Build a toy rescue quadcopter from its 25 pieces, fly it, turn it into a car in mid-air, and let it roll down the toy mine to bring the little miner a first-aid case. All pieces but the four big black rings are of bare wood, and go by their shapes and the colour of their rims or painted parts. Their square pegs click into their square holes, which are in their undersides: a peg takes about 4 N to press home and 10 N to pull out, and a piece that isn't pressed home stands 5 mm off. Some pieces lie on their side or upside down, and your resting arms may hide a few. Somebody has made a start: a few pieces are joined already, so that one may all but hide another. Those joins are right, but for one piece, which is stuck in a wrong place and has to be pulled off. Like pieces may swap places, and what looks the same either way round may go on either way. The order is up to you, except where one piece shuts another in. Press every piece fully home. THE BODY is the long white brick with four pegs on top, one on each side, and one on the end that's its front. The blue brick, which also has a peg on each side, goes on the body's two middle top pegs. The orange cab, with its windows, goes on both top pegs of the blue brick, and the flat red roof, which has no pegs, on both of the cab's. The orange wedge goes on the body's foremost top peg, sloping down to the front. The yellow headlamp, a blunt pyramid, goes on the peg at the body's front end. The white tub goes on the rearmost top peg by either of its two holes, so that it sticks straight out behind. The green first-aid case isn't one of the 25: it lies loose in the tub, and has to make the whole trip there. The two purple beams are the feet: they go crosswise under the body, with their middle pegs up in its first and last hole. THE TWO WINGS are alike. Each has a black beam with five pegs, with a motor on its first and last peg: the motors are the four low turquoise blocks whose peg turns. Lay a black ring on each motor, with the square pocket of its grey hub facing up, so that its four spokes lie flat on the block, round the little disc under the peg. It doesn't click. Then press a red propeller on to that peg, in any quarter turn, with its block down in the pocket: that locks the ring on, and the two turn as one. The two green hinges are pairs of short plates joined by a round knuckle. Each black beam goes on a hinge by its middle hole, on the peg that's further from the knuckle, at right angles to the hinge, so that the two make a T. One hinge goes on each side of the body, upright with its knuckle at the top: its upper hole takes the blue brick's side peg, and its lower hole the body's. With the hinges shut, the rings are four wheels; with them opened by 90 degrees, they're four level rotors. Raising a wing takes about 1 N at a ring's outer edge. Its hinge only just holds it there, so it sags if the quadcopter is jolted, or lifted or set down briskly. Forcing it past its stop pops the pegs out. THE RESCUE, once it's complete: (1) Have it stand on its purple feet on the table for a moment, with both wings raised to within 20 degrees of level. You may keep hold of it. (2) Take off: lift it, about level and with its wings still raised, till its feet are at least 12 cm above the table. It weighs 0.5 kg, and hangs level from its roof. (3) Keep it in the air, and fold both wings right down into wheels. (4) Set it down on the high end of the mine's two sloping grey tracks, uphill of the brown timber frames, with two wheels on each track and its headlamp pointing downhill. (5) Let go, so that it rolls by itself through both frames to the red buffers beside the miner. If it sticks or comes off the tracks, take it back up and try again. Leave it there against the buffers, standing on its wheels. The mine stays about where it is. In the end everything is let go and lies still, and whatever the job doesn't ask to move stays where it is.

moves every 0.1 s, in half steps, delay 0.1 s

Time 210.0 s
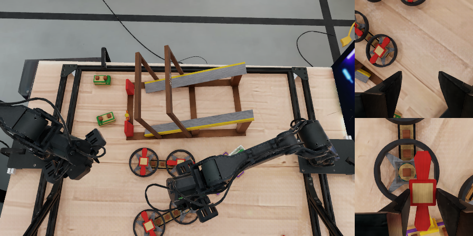C567 R511739284478597489457501590030 L438712302531594486422517440045

R490500500
R488500498500494500490
R490502500502494501490
R493500499
hold
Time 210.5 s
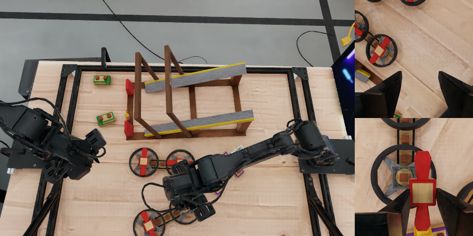C567 R508739284477597488453500588030 L438712302531594486422517440045

hold
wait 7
R499508486
R499512479
R502514473
R501508486
